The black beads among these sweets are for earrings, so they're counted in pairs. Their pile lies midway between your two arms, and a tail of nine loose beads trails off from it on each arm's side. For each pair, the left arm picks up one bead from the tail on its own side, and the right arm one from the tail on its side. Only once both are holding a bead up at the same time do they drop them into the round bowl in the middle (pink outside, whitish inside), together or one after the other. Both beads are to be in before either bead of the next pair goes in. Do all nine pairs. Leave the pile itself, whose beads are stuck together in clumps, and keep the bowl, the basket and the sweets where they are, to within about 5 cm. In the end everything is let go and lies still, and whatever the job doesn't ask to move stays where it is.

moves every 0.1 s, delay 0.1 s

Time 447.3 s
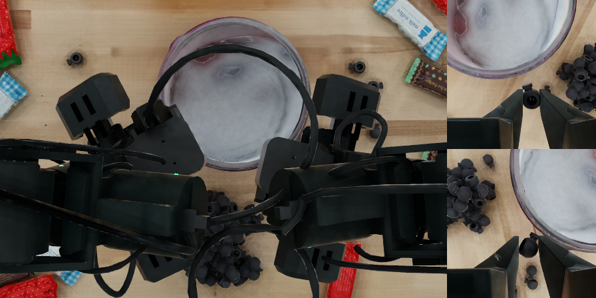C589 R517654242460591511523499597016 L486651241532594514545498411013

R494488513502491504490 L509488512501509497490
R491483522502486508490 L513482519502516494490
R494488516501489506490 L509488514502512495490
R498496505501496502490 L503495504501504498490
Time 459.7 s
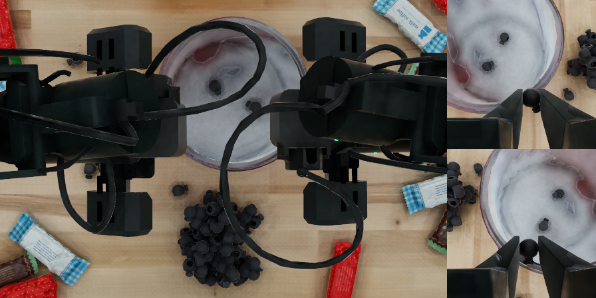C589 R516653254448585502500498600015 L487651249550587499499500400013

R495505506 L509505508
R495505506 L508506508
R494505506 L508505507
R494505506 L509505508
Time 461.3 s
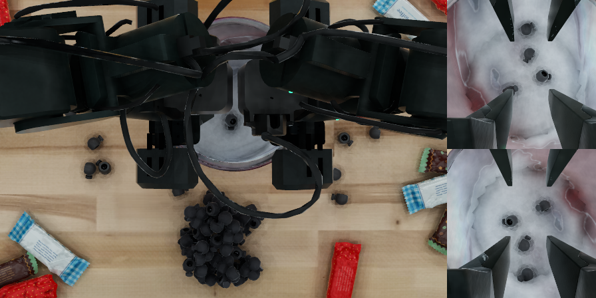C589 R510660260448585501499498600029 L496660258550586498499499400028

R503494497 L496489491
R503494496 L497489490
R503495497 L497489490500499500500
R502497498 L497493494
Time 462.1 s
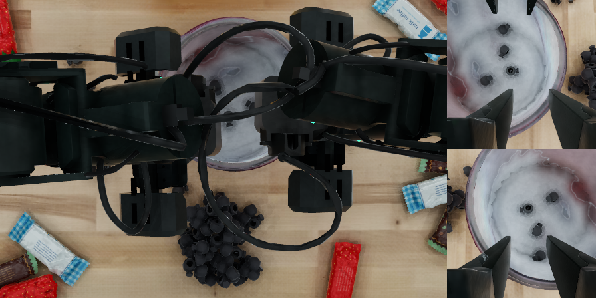C589 R514654255450587502502499600029 L493651248548588501503499400028

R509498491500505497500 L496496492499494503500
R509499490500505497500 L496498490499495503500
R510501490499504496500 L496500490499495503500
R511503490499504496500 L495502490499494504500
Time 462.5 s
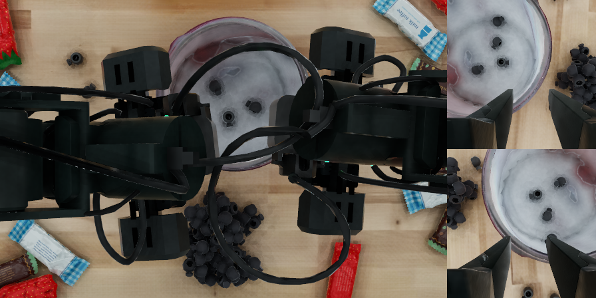C589 R518653251455589505509499600029 L491650244543590503511498401028

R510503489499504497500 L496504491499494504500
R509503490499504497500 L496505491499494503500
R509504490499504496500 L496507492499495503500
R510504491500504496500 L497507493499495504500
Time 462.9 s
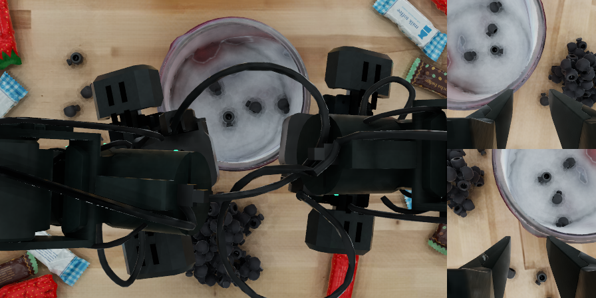C589 R522654247459591506514499599029 L490652240539592506519498402028

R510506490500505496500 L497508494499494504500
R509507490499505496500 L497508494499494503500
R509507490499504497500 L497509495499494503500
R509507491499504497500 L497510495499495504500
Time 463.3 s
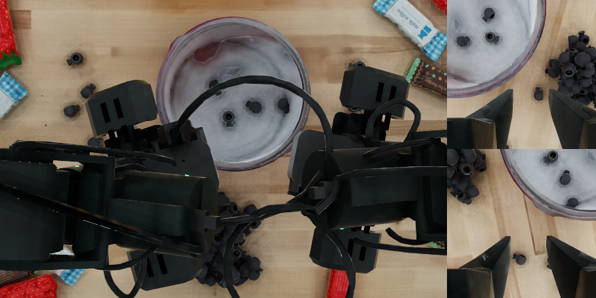C589 R526656243464593509520498598029 L488655238534594508527498404028

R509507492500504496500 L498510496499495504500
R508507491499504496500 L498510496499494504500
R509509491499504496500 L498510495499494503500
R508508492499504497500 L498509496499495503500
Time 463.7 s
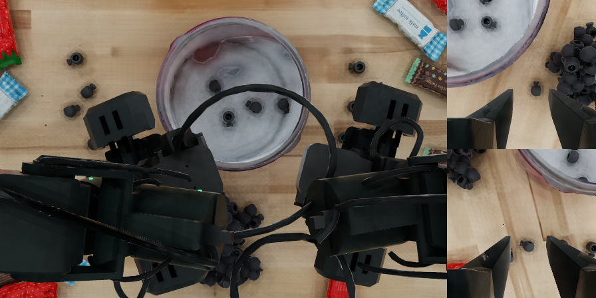C589 R530658240469595510525498597029 L488659236528596509534499406028

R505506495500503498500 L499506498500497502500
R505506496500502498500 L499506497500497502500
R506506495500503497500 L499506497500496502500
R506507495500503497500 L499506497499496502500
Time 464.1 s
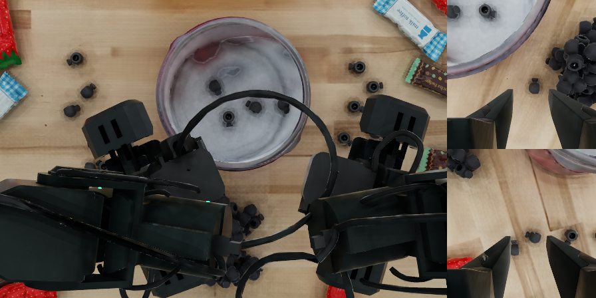C589 R532661237473596511529497596029 L487661235524596510539500408028

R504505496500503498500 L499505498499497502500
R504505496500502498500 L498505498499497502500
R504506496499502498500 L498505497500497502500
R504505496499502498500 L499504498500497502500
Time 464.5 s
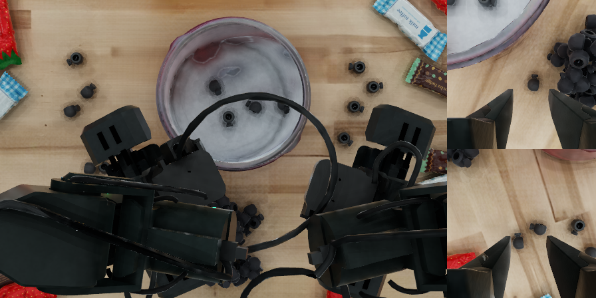C589 R534663236476596512532496595029 L486664234521597511544500410028

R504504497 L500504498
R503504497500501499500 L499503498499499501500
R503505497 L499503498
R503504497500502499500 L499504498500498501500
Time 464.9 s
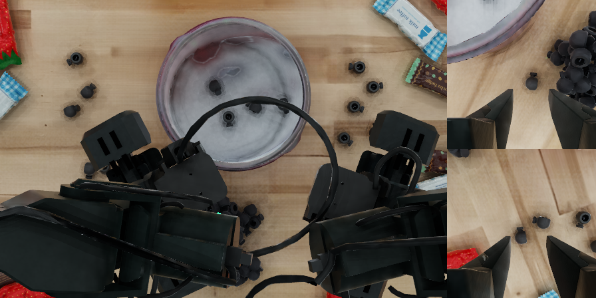C589 R535664234478597512534496594029 L486665233519598511546501411028

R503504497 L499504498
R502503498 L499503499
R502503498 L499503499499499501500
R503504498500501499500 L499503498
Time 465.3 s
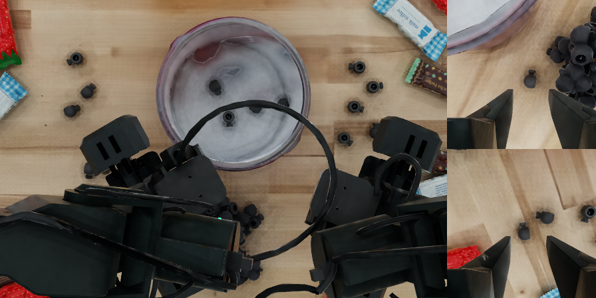C589 R536665233479597512535496593029 L486666232518598511547501412028

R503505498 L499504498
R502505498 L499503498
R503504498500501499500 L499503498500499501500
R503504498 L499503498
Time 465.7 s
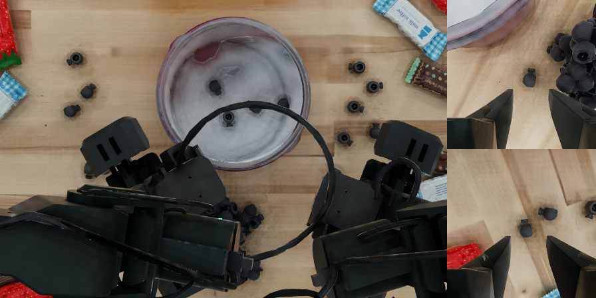C589 R537667232480597512536496593029 L486668232517598511548501412028

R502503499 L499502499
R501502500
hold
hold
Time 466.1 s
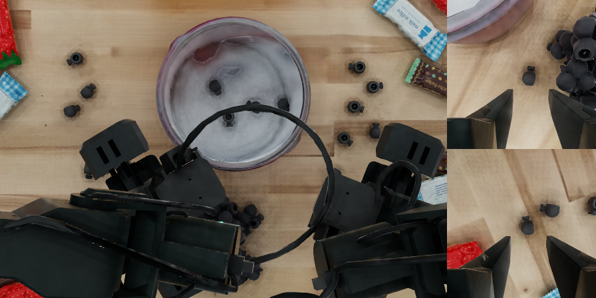C589 R537667232480597513537495593029 L485668231516598511549502413028

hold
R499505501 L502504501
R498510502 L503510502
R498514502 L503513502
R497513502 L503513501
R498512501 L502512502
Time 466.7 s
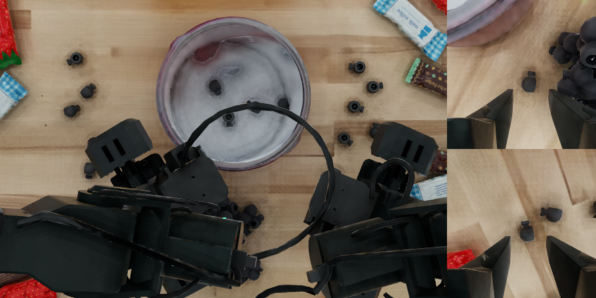C589 R537671232480597513537495593029 L486672232517598511549502413028

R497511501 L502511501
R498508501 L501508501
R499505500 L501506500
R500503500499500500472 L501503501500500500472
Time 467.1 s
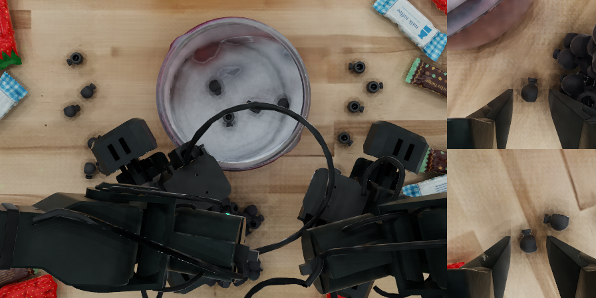C589 R536675233480597513537495593029 L487676232517598511549502413028

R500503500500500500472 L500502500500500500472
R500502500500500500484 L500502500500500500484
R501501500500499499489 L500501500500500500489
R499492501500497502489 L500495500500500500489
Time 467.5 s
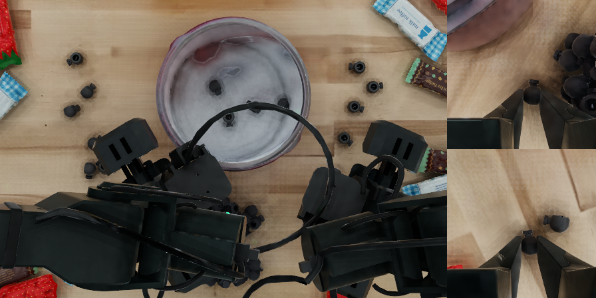C589 R536676233480597513537496593012 L487676232517598511549502413012

R498485502501495504489 L499490500500500500489
R492474510501491507490 L499481499
R486468517502489509490 L498475499
R479465523502488511490 L498471499
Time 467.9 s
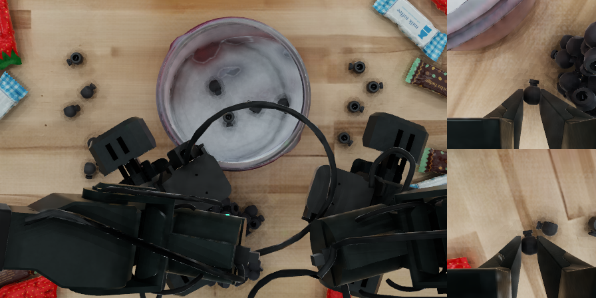C589 R534669236473596511529497596012 L487671232517598511549502413012

R476465526502488511490 L498469499
R474467529502487510490 L498468499
R473468529503487510490 L498468498
R476473525502487510490 L498468498
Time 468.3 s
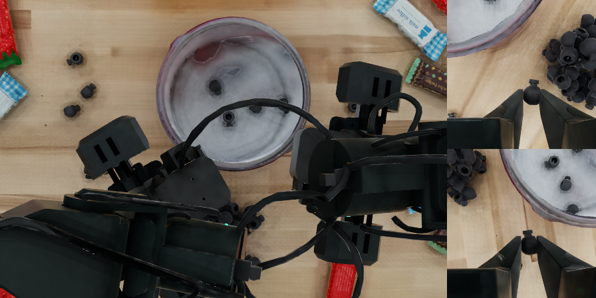C589 R524656246458590507513498599012 L486659232517598511549502413012

R479477522502488511490 L498467499
R489488512501493506490 L498480499
R496495504500498502490 L499493500
hold
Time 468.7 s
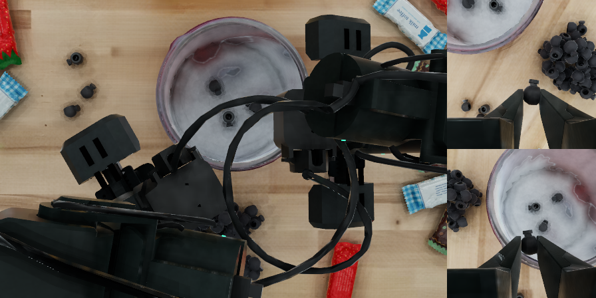C589 R517649253448585501499498600012 L486649231517598511549502413012

hold
hold
R498502501 L503500505501506496490
R497504503 L505500510502512493490
R497505504 L506501513502515491490
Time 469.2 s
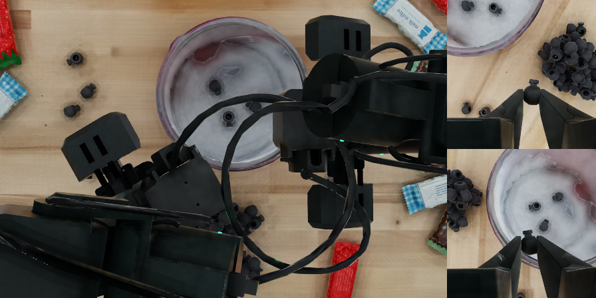C589 R516649253448585501500498600012 L486649232521597511545501411012

R497504504 L506501512502515491490
R497505503 L506501512502515491490
R497505504 L506501512502515491490
R497505504 L505503513503515491490
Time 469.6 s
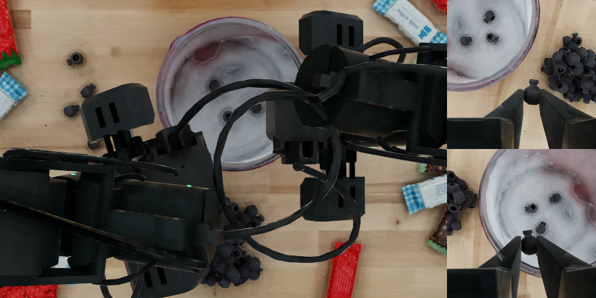C589 R515651254448585501500499600012 L489650237534594507525498403012

R497505503 L506502512503515490490
R497505503 L506502512502515490490
R497505504 L505503512502515491490
R497505504 L505503511501509494490
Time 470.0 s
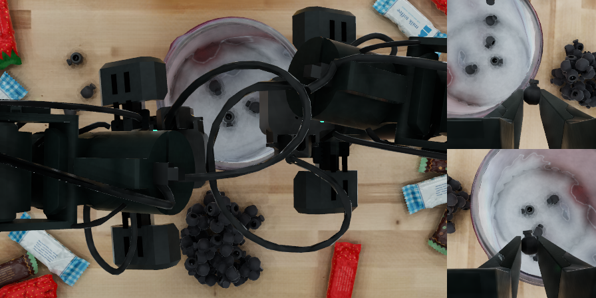C589 R514653256448585501500499600012 L491651243547588501504499400012

R497505504 L505503511500503498490
R497505503 L505504512
R497505503 L505505513
R497505503 L505505512
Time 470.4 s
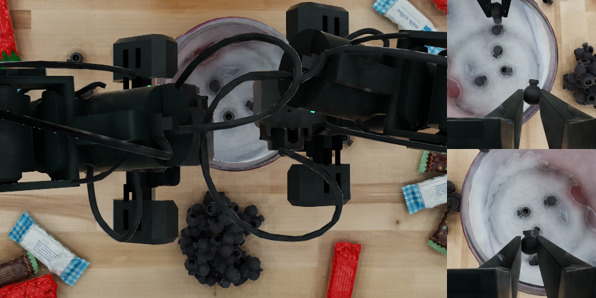C589 R513655257448585501500499600012 L492652247550586499499499400012

R497504504 L505505511
R497504504 L504506511
R497504504 L505506511
R497505503 L505507511
